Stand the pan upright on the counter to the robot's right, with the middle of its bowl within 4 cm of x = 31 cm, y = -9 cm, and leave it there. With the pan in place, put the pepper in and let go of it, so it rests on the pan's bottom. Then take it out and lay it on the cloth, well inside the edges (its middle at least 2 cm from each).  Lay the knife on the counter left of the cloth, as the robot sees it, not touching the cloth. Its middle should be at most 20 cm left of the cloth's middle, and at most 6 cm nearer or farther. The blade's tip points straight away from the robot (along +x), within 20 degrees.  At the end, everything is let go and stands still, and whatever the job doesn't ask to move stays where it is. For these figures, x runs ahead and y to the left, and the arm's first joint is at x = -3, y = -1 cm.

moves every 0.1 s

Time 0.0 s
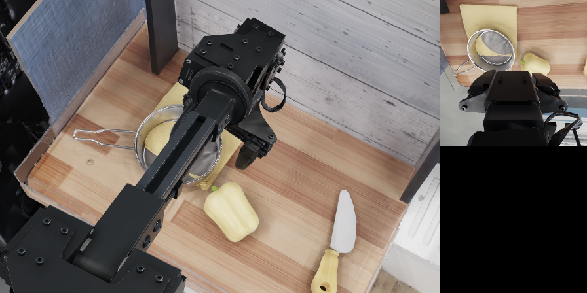C566 R502669329482598492418489557051

R509499493501498498500
R518499483501495496500
R530499475502493494483
R537498467502492494483
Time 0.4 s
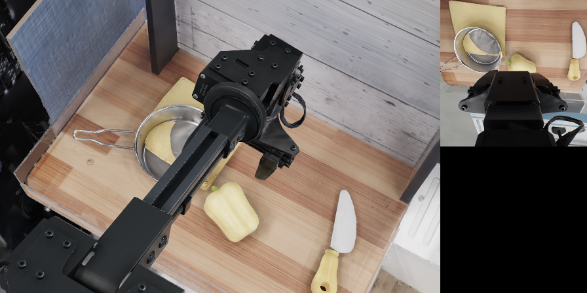C566 R509669324487599494413492548041

R542499462502491493490
R545501459503491492500
R540507462504493493500
R534513466503494494500
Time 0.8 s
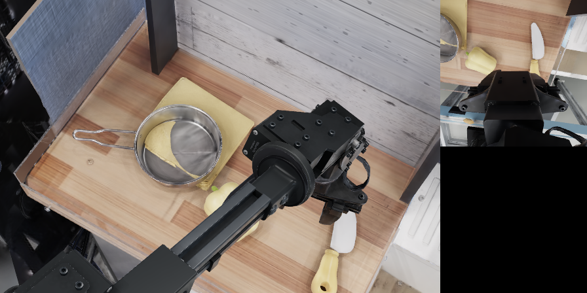C566 R525671311498600500406499534035

R526522472501495497500
R520528476498497500500
R511530482497498502500
R504534487497499502500
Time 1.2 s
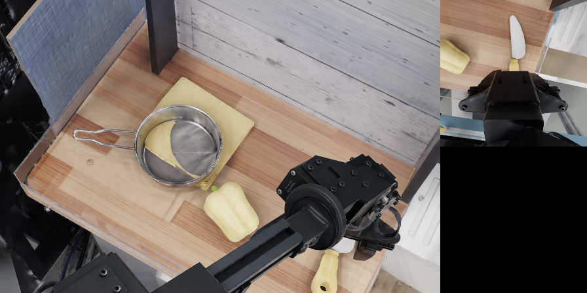C566 R532679305502600502404502529035

R500529491497500502500
R498523493497499502500
R497514495
R497507495
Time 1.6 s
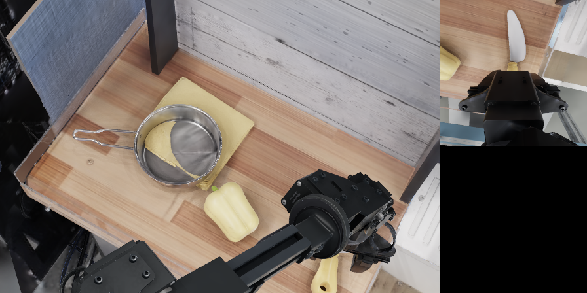C566 R533686304501600501404501529035

R498503495
R498503495
R498503496
R498502497
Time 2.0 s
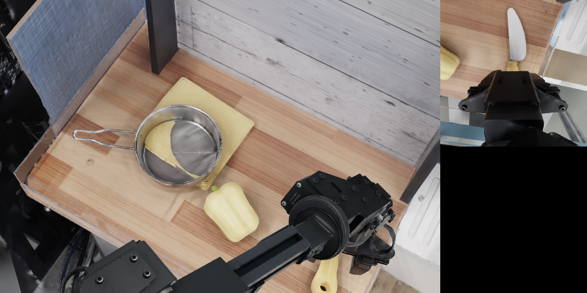C566 R532686304501600500404501529035

R499502498
hold
hold
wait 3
R499508499
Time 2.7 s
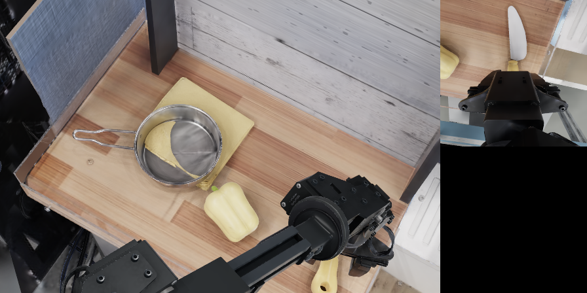C566 R532687304501600500404501529035

R499516498
R499519498
R500517499
R500510499500500500465
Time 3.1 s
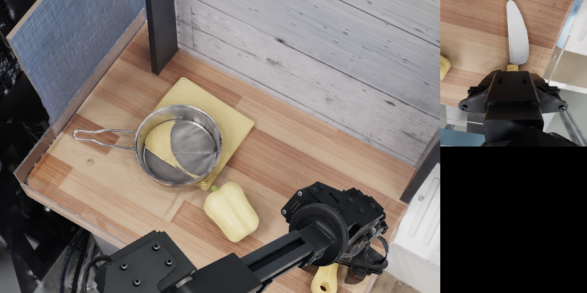C566 R532693303501600499404501529029

R500503500500501500465
R500500500500500500478
R500500501501500500478
R500500500500500500478
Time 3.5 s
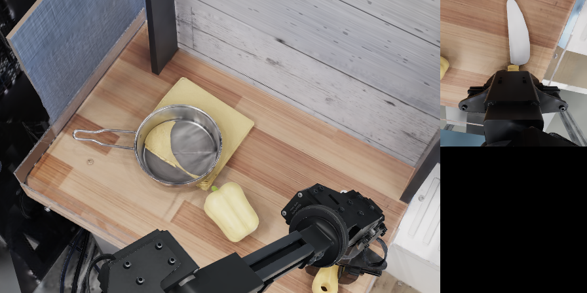C566 R532694303500600499404501528023

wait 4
R500486503501501499490
R501472506
R497460507
R492452508
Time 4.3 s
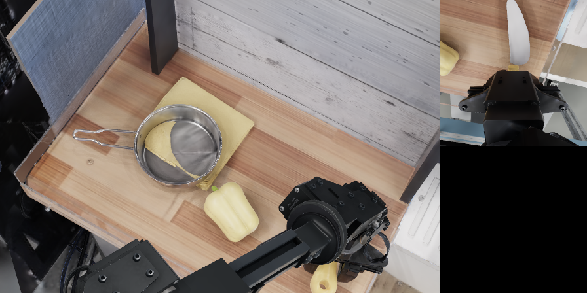C566 R531688302498600497404499529023

R476457517502500497490
R459465525502500497490
R446480532502498498490
R440491536502497498490
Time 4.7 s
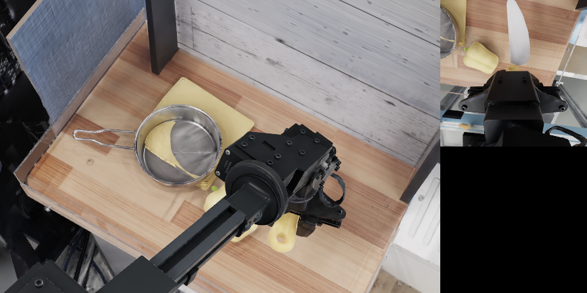C566 R516675312501600500406501534023

R437498535500497500490
R436498534500497500490
R436498532500497500490
R435499530499497500490
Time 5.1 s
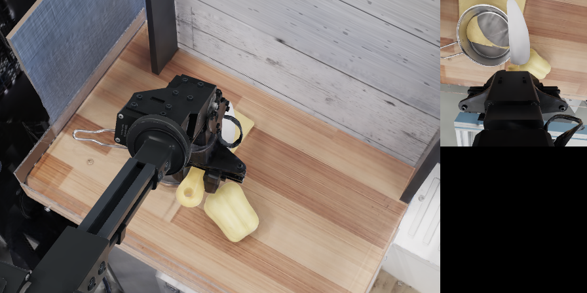C566 R494675324501600499407501537023

R440497530500497499490
R445499528500497500490
R454500525500497500490
R461500523
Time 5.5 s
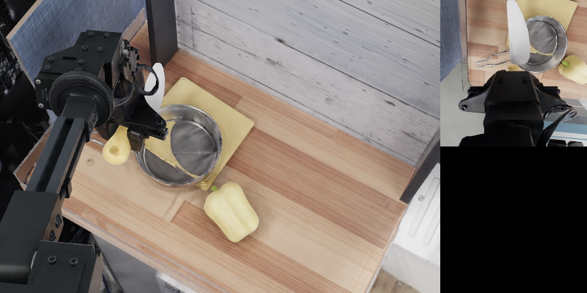C566 R476674335501600500407501537023

R469501523
R475501523499499499490
R486501525
R494501526
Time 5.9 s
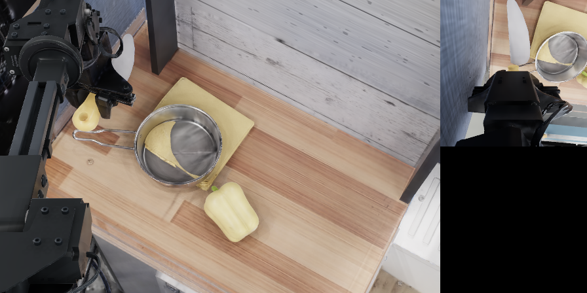C566 R469674344501600500407502536023

R504507525
R509514523
R508525515
R504534509
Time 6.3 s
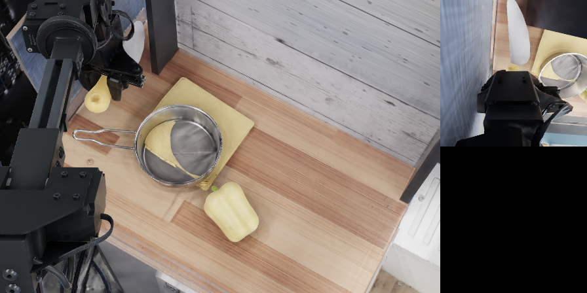C566 R471679351502600498407502537023

R501536503
R500533500
R500525500
R500520499
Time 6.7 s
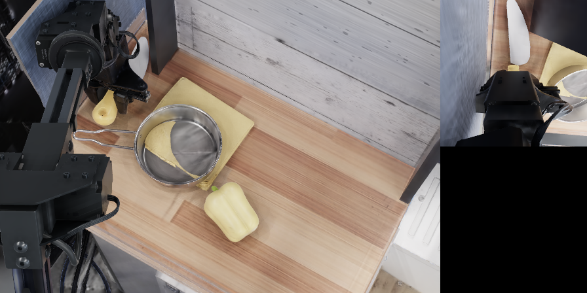C566 R471692353502600499407502537023

R500511499
R500503499
hold
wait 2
R500499501501500501514
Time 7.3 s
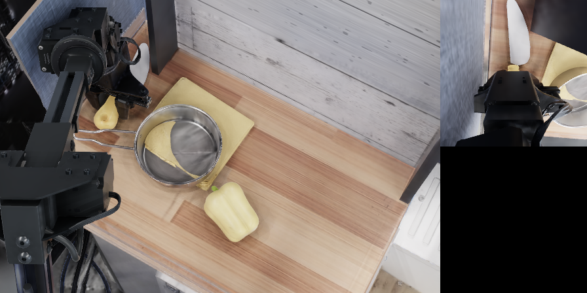C566 R471694352502600498407502537023

R500499501501500500510
R500500501500500500507
hold
hold
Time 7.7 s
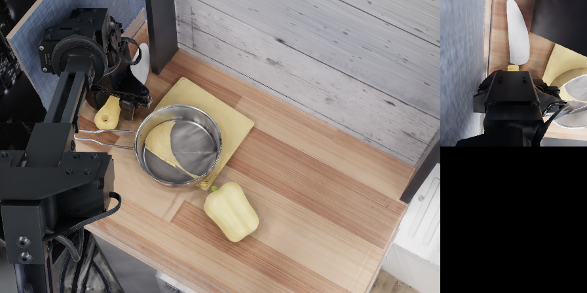C566 R471694352502600499407502537032

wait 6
R500485501501501500500
R500469503
R505459501502509500500
R511451501503517499500
R522466496500530495500
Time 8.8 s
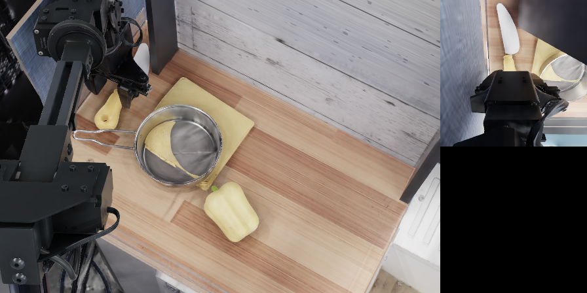C566 R472683351502600497411503546032

R530483493497540492500
R532500489494541493500
R531507489494540495500
R522510493497525497500
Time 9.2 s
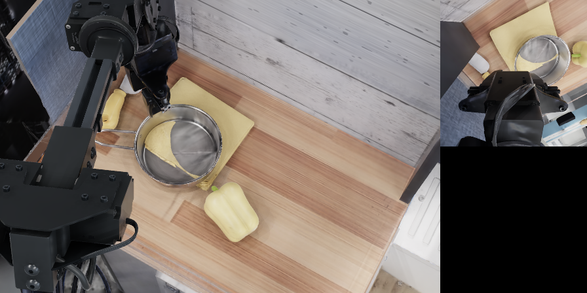C566 R483680347506599488454513588032

R513516496498512499500
R505511498499505499500
R501504500
hold
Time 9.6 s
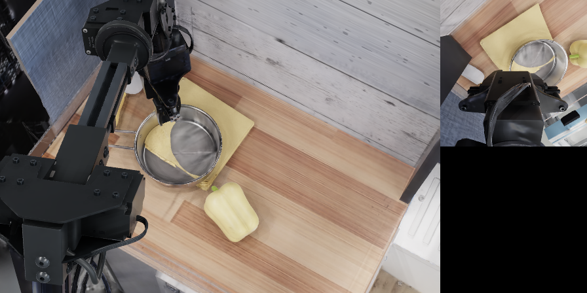C566 R485683347506599486460515591032

hold
hold
R501509499
R501517499501501500500
R500521497
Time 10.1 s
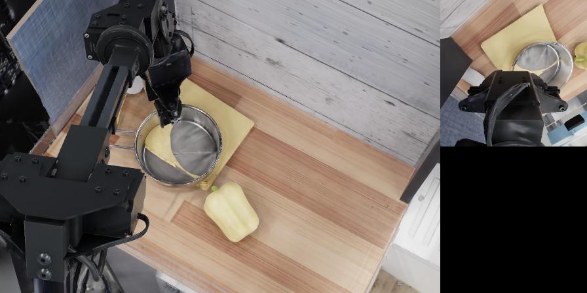C566 R485685347506599488461514591032

R500519497
R500511498499501500469
R500504498499501500469
R500502498500500500482
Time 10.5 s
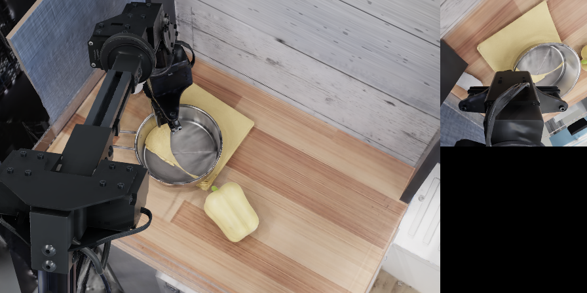C566 R486690347506599487462515591005

hold
hold
hold
hold
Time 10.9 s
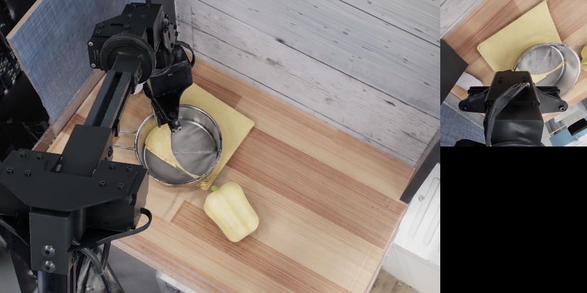C566 R486690347506599487462514591005

hold
hold
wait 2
R501484502
R501469503501500499496
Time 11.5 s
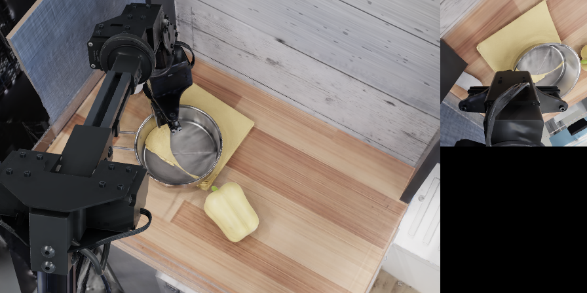C566 R485689346506599485462516591005

R499456502
R499445501503499500496
R491449484504498500496
R483458465504499500496
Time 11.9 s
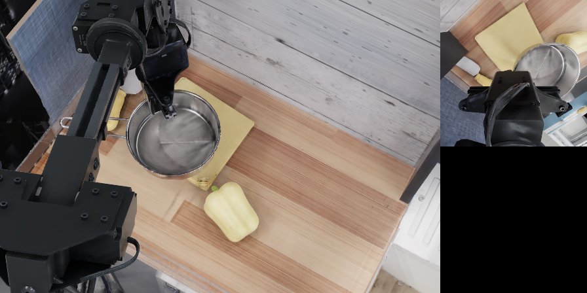C566 R485674340506599485462516591005

R510472460503490500496
R539483466503480500496
R558492475502480500496
R569495478501483500496
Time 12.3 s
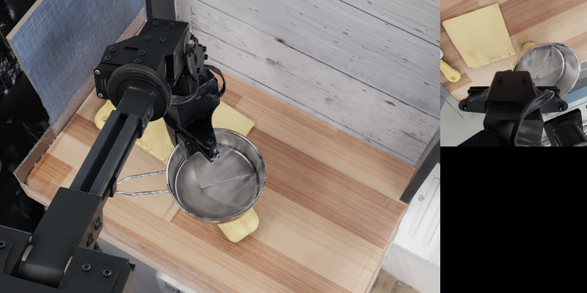C566 R497670327508599487437516576005

R564496484502485500496
R560497486502488500496
R547506488501490500496
R537516489501493499496
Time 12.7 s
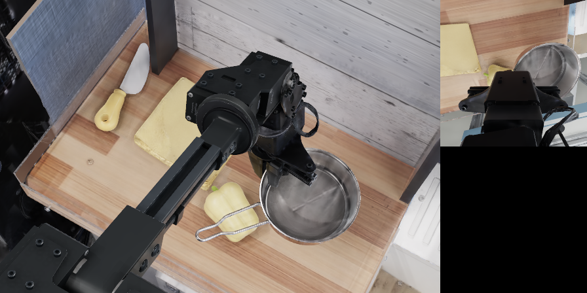C566 R517672321510599491423514562005

R521527493500496499496
R511532497
R503534498
R501531500
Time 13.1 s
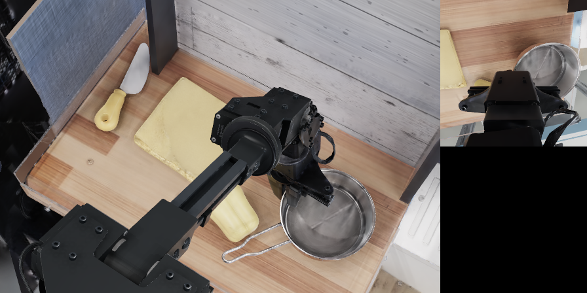C566 R521684320511599491421514560005

R501524500
R501519500
R501509501
R501502502
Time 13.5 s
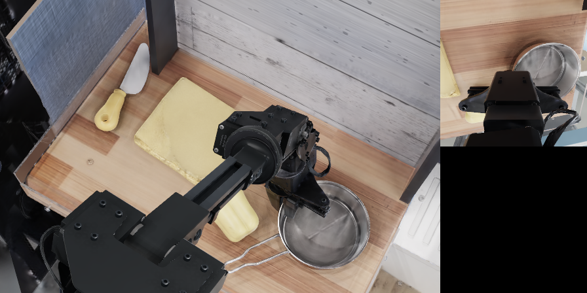C566 R521691320511599491421514559005

R501499502
R502499502
R501499502
R501499502
R502499502
R501499502
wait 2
R500500500500501501527
R500500500500501501527
R500500499500500500520
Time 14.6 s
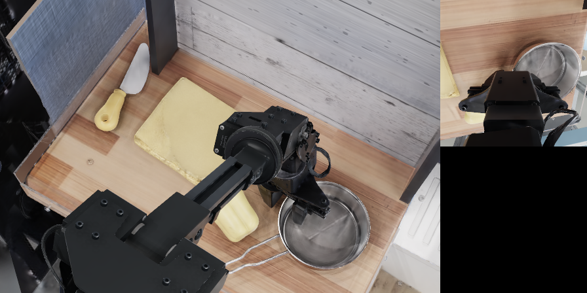C566 R521691320511599490421515559029

hold
hold
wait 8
R500487503
R499473506501499500500
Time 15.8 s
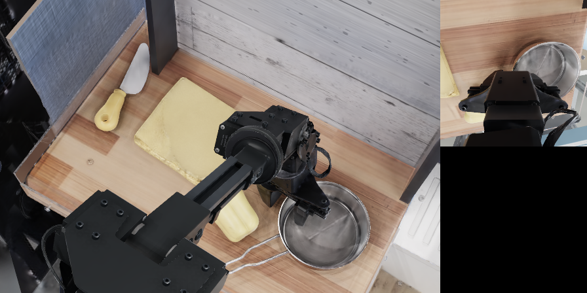C566 R521691319511599490421515559030

R496461504502493500500
R493454503502489500500
R487464501503476502500
R482474499505463504500
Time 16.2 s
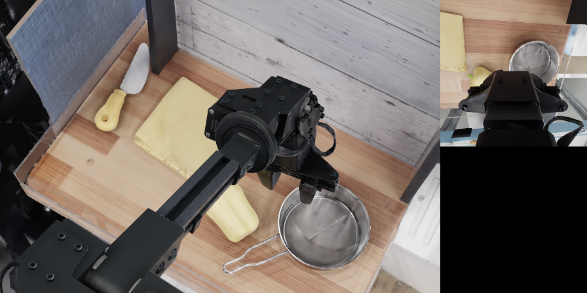C566 R520675320512599495408513537030

R479486498504459505521
R479494497502460504521
R479499497500460505512
R477501496499459507500
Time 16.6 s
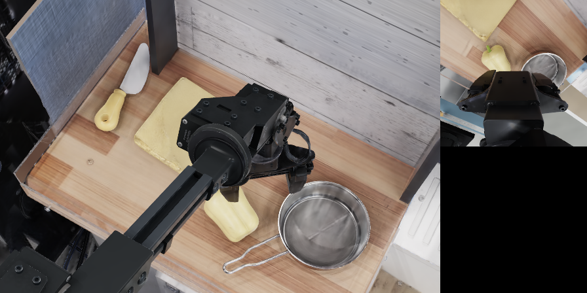C566 R513673319506600500401506486050

R479509496499462505500
R481515496500466503500
R487518498499480502500
R492518499499493501500
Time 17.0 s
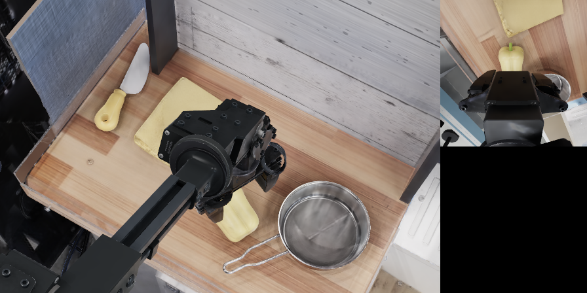C566 R507678318501600501417502444050

R496511500
R497506499
R497502500
R498502500
R498502500
R498502501
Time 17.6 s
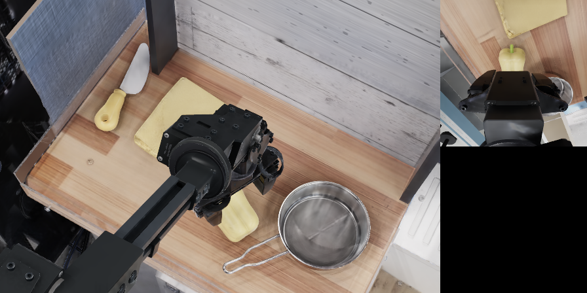C566 R507680318501600501418501443050

R498502500
hold
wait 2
R499507499
R498514498
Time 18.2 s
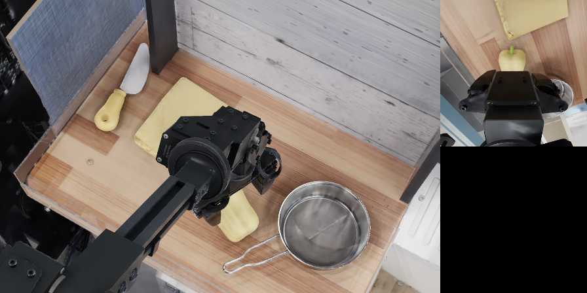C566 R506681318501600501418502443050

R498519498
R499520499
R499517499
R499513498
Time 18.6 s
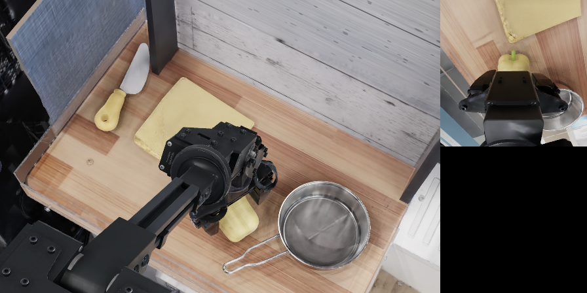C566 R506688318501600501418501442051

R500507499
R500503499
R500501500500500500460
R500500501500500500460
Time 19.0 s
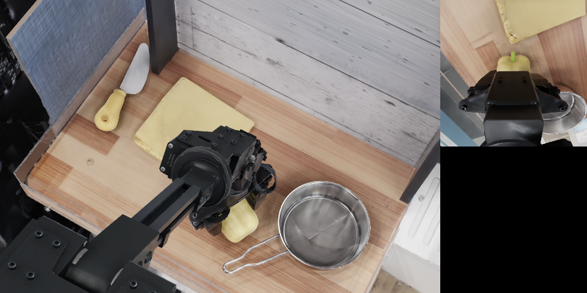C566 R506690318501600501418501442042

R500500500500500500460
R500500500500500500460
R500500499500500500461
R501500500500500500461
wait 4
R502486501
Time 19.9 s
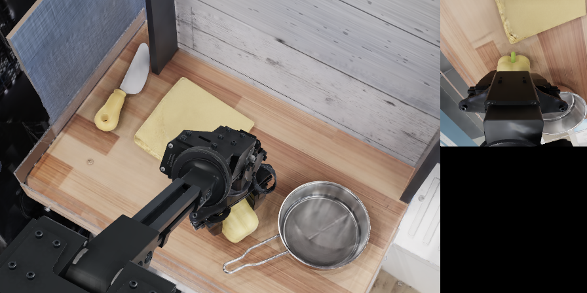C566 R506690318501600500418501442040

R503472503501501500490
R507461501501503500490
R512452502503505499490
R530461498503513499490
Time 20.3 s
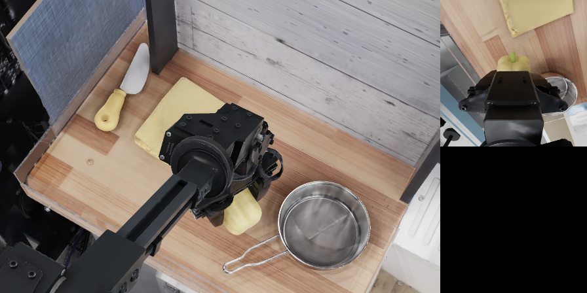C566 R507678317499600498417498445040

R547472495502521499490
R554490492501522499490
R552501492501521498490
R538518491499517500490
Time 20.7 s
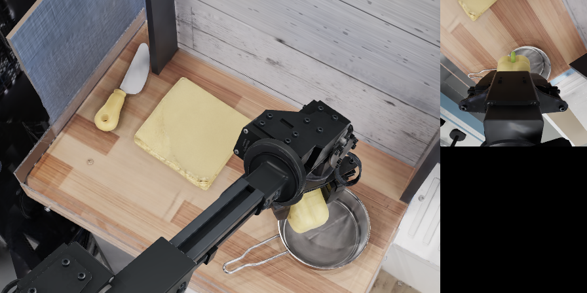C566 R523673315500600501406501465040

R527526493499512500490
R514530494499506500490
R507530496
R502524497
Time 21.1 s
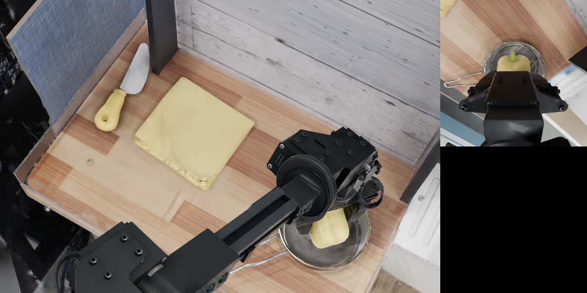C566 R530685314501600501404501473040

R500519497
R501510498
R501503498
R502500499
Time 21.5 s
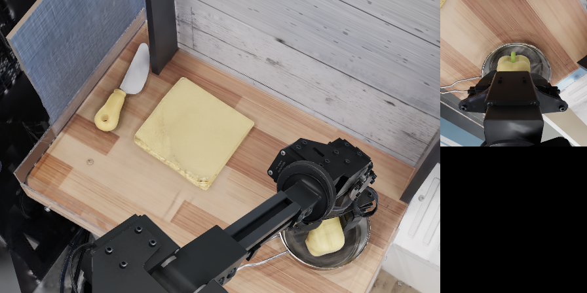C566 R530689313500600500403500474040

R502499499
R502499499
R502499500
R502499499
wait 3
R500500501500501500514
R500500500500501500512
R500499500500500500511
